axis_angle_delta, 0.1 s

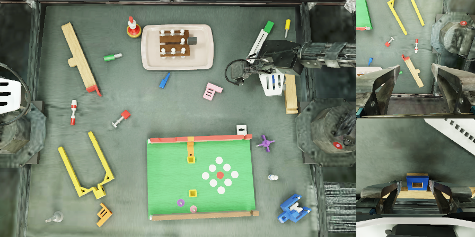R 164 -323 13, -1 -40 -92, 100 1 -2, 51. L 1 295 337, 0 -1 -100, -2 100 -1, 51. Camera -116 -4 858, 18 -2 -98, 0 -100 2

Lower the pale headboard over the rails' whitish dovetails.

right gripper: 1.2
left position: 0.0 0.0 0.0; rotation: -0.16 0.10 0.98 0.1
